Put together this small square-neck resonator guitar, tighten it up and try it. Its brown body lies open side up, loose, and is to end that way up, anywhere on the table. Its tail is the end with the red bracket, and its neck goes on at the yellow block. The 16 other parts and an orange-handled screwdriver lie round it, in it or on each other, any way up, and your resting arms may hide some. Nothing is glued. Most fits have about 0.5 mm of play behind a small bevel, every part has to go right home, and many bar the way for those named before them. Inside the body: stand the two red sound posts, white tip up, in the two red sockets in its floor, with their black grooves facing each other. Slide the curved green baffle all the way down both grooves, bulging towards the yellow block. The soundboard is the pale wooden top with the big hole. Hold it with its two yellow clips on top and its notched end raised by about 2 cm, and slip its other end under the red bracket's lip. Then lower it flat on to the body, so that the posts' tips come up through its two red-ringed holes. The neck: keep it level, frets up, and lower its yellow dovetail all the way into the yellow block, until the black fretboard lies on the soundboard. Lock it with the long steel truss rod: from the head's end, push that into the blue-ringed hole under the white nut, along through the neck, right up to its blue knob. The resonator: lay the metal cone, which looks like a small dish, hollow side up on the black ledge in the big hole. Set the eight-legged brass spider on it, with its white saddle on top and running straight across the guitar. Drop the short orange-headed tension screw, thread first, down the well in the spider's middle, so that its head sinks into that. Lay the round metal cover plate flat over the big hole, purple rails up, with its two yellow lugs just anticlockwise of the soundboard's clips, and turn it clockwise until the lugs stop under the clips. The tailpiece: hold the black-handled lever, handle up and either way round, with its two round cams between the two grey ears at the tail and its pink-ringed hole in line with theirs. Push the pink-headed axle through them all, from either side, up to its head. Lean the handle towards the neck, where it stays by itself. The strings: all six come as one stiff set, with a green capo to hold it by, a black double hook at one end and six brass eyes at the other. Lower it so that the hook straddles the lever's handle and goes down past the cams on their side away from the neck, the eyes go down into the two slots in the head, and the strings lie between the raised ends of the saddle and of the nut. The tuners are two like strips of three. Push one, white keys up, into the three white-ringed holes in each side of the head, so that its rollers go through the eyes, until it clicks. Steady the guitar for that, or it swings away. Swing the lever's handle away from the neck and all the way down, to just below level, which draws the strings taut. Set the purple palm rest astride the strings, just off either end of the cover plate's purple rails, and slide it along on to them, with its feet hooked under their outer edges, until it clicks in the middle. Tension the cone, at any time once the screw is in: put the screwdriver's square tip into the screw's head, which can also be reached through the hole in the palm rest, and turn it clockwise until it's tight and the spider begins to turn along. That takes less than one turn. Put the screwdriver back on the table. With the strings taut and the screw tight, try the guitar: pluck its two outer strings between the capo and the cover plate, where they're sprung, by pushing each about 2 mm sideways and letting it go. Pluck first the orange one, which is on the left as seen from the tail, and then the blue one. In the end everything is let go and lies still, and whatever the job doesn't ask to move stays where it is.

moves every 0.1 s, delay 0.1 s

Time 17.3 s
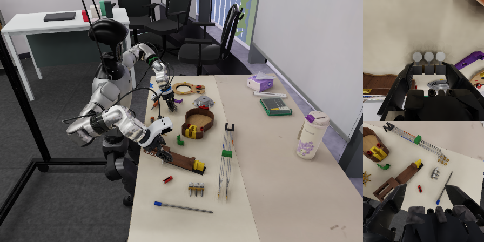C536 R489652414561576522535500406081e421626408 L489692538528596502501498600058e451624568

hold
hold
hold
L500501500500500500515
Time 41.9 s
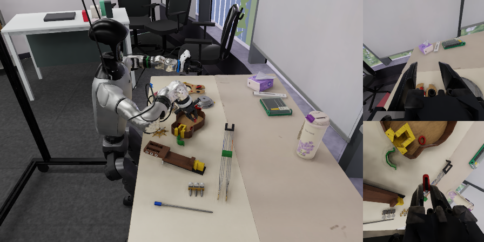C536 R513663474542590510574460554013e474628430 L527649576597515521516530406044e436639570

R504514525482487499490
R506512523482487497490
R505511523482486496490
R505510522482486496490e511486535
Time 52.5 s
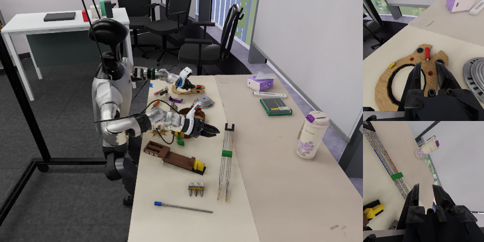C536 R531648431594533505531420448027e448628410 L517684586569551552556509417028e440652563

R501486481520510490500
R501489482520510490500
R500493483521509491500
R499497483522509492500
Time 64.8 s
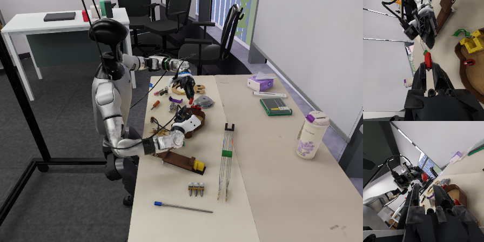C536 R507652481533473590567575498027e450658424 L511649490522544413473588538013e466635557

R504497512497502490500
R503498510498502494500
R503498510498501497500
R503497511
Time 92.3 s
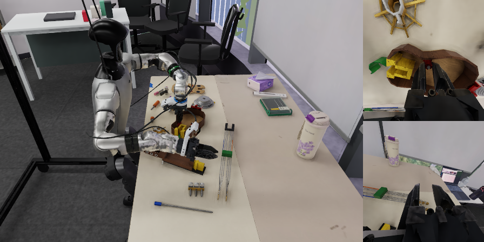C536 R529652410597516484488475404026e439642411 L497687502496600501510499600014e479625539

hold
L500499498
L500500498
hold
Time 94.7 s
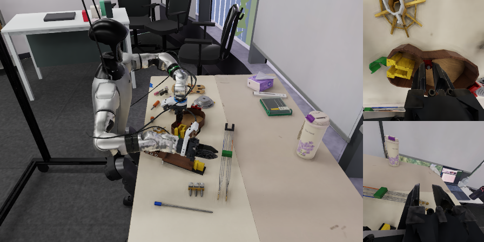C536 R529652410597516484488475404026e439642411 L497687502496600500510500600014e479625539

L501499501
hold
L501499500
L501500500
L501500499
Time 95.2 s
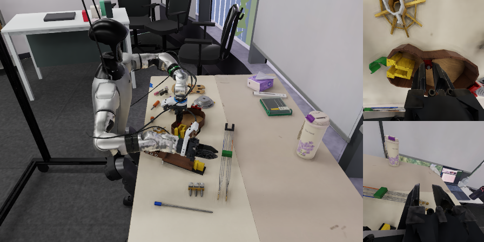C536 R529652410597516484488475404026e439642411 L497687502496600501510499600014e479625539

hold
L500500499
hold
L499500499
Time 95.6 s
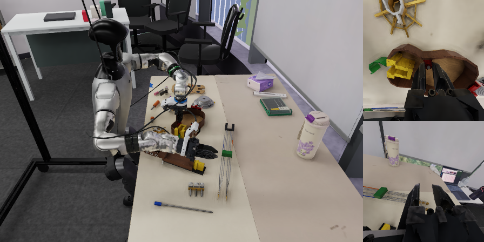C536 R529652410597516484488475404026e439642411 L497687502496600501509499600014e479625539

hold
L499500500
L498500500
L498501501
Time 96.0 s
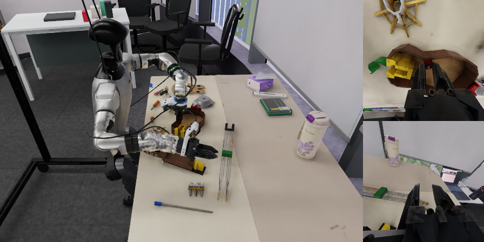C536 R529652410597516484488475404026e439642411 L497687502497600502509499600014e479625539

L498502501
L499504501
L499504502
L499504502
L498503502
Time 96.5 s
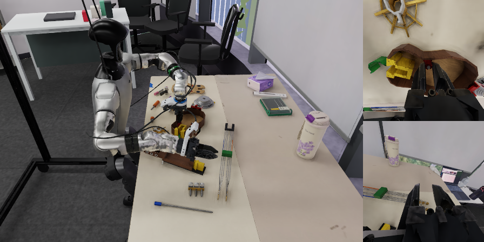C536 R529652410597516484488475404026e439642411 L497687502497600501508499600014e479625539

L498502502
L498502502
L499502503
L500502503
L501502503
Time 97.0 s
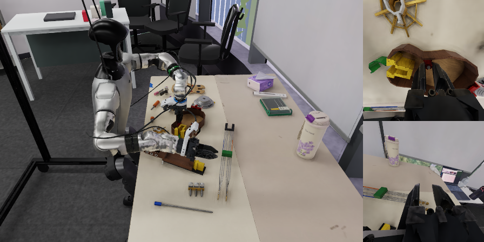C536 R529652410597516484488475404026e439642411 L497687502497600500508500600014e479625539

L500501503
L500501502
L501501502
L501501501
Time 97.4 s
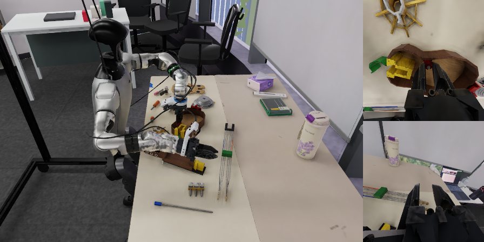C536 R529652410597516484488475404026e439642411 L497687502496600500509500600014e479625539

L501500501
hold
L501499500
hold
L501498500
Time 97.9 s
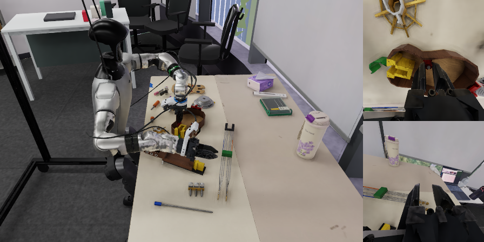C536 R529652410597516484488475404026e439642411 L497687502496600501510499600014e479625539

L500498499
hold
L500500499
L500502499
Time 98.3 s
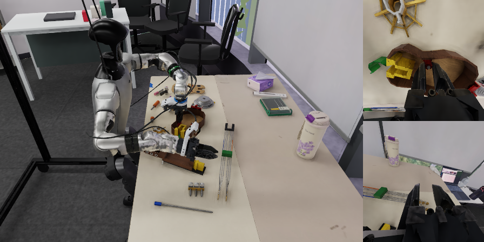C536 R529652410597516484488475404026e439642411 L497687502496600501509499600014e479625539

L500502499
L499502499
L498501499
L498500499
L498499500
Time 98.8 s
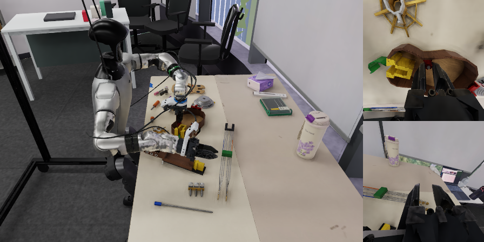C536 R529652410597516484488475404026e439642411 L497687502497600502508499600014e479625539

L498500501
L498500501
L499502502
L499504502
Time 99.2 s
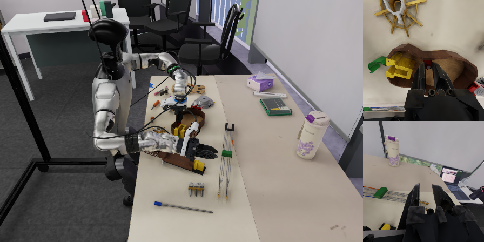C536 R529652410597516484488475404026e439642411 L497687502497600501508499600014e479625539

L500504502
L500503502
L499502502
L500501502
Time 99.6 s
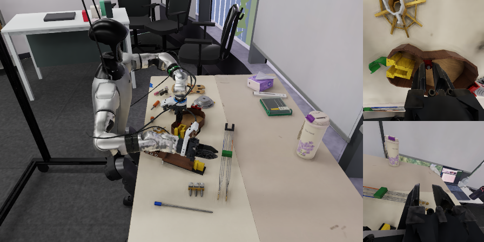C536 R529652410597516484488475404026e439642411 L497687502497600501509499600014e479625539

L500500502
hold
L501500502
L502500502
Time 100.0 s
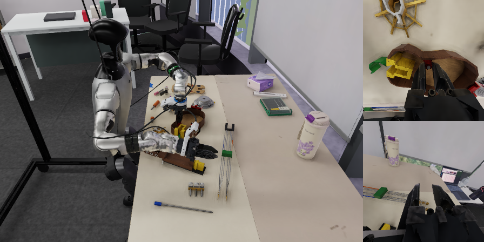C536 R529652410597516484488475404026e439642411 L497687502497600501509500600014e479625539

L502499501
L502499501
L502499500
L502499500
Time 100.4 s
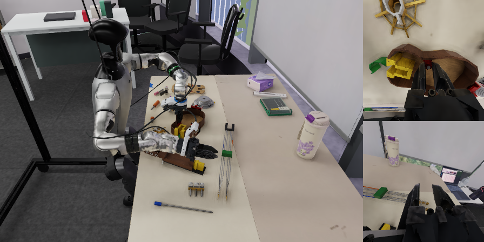C536 R529652410597516484488475404026e439642411 L497687502496600501510500600014e479625539

L502498500
L502498499
L501498499
L501499498
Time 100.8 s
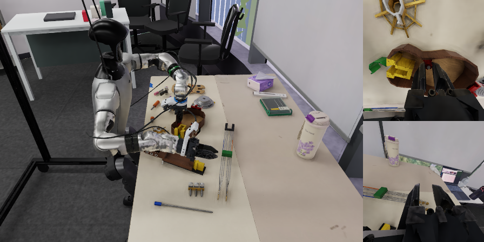C536 R529652410597516484488475404026e439642411 L497687502496600501510499600014e479625539

L501499498
L501499499
hold
L500499499
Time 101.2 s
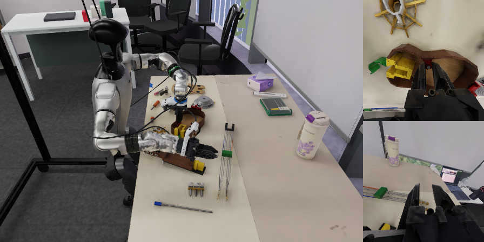C536 R529652410597516484488475404026e439642411 L497687502496600502509499600014e479625539

hold
L499499500
hold
hold
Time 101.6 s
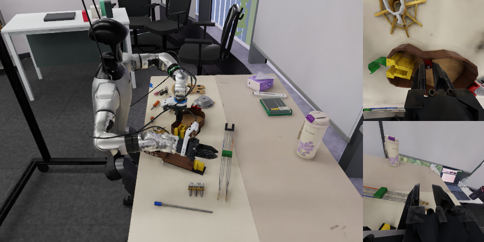C536 R529652410597516484488475404026e439642411 L497687502497600502508499600014e479625539

L499501501
L499503501
L499505502
L500505502
L499504502
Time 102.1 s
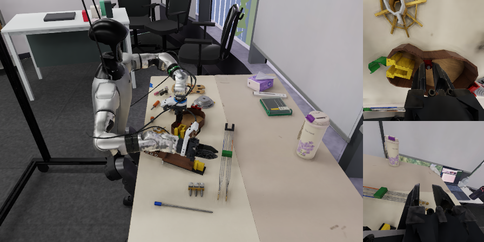C536 R529652410597516484488475404026e439642411 L497687502497600501509499600014e479625539

L499503502
L499502502
L500502503
L500502502
L501502502
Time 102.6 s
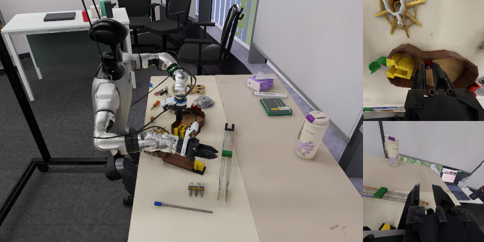C536 R529652410597516484488475404026e439642411 L497687502496600501509500600014e479625539

L501502502
L501501502
L501500502
L502500501
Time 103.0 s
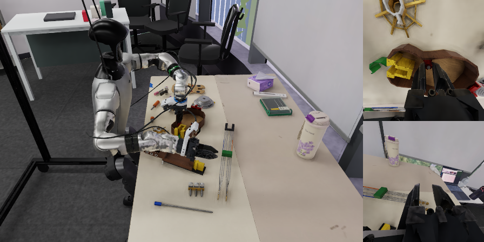C536 R529652410597516484488475404026e439642411 L497687502496600501510500600014e479625539

L502500501
L502500501
L501499500
hold
hold
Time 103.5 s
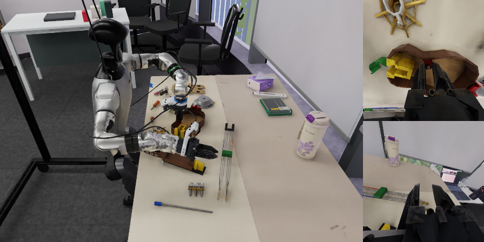C536 R529652410597516484488475404026e439642411 L497687502496600501509499600014e479625539

L501500499
hold
L500501499
L499501499
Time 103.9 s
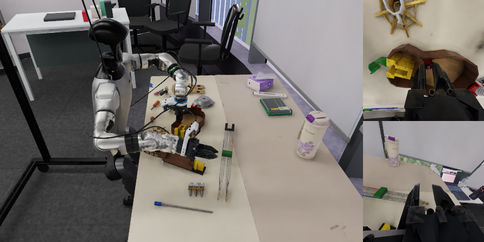C536 R529652410597516484488475404026e439642411 L497687502496600502509499600014e479625538

hold
L499501500
L498501501
L498501501
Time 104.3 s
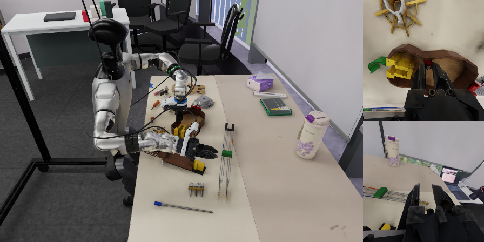C536 R529652410597516484488475404026e439642411 L497687502497600502508499600014e479625539

L498503502
L500500500
hold
hold
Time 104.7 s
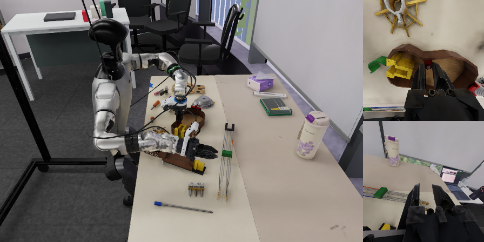C536 R529652410597516484488475404026e439642411 L497687502497600502508499600014e479625539

hold
hold
hold
hold
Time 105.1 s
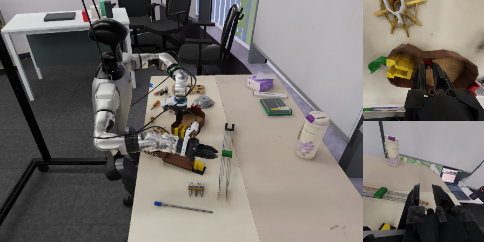C536 R529652410597516484488475404026e439642411 L497687502497600502509499600014e479625539

hold
L499500500500499500515
L500500500500500500515
L500500500500500500512
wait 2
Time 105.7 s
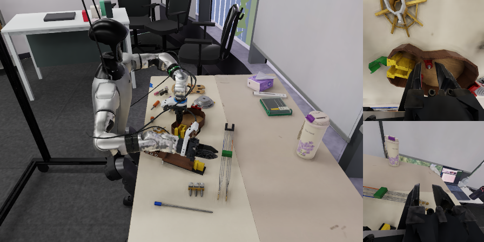C536 R529652410597516484488475404026e439641411 L497687502497600502508499600027e479625539

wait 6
R503495508494494501500 L500488499498498500500
R507490516489488501500 L501476497497497500500
R508489521485484502500 L501471491492493502500
R508492522484483503500 L501475485487491503500
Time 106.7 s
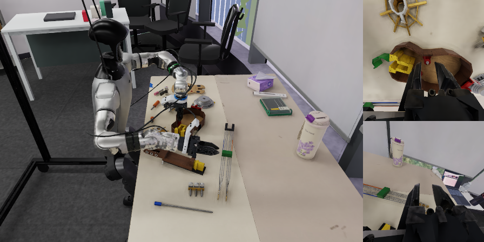C536 R531648414599515494499466406026e440639410 L497681501496600498505502600027e478623541

R506494521484483504500 L502478484484488504500
R505496521484483504500 L503478483482487504500
R502500519484484505500 L504478483481486505500
R501502519484484506500 L504479484481486505500
